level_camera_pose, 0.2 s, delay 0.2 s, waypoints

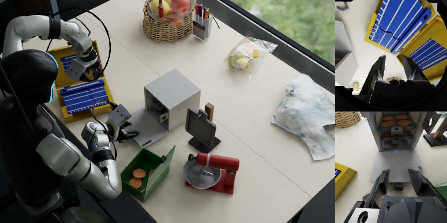R -110 1157 904, 66 53 53, 63 0 -78, 43. L -250 1078 1074, 2 99 17, -81 -8 58, 37. Camera 1200, 0 76 65, 100 0 0
R472789476566553553563500422043 L438769518502599517419492558037

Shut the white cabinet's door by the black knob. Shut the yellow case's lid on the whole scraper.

R463791469558565548564500423038 L427754533497596527401492515038
